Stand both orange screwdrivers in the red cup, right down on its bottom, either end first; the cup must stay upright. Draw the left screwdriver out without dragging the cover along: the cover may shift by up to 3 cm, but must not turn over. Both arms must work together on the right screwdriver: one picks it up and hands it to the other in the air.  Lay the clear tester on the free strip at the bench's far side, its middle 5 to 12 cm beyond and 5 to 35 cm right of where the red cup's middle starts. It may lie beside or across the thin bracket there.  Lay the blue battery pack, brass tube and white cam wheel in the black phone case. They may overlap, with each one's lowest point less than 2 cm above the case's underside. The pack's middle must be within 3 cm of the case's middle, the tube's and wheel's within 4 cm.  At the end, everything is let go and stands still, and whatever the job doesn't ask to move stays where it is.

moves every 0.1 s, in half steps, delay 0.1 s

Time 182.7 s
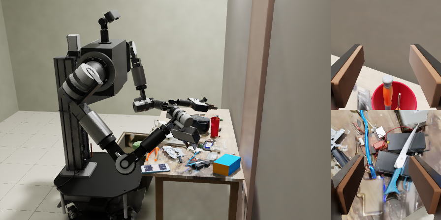C520 R536699645531584544581500442039e458680567 L581678750592524532533500406039e473687795

hold
hold
hold
hold
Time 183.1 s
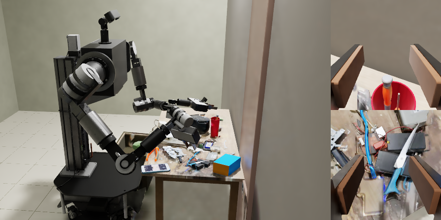C520 R536699645531584544581500442039e458680567 L581677750592524532533500406039e473687795

hold
hold
hold
hold
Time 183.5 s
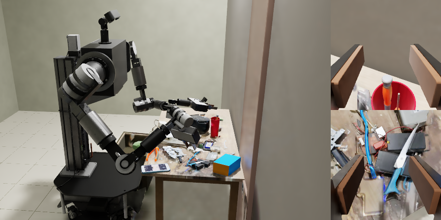C520 R536699645531584544581500442039e458680567 L581677750592524532533500406039e473687795

hold
hold
hold
hold
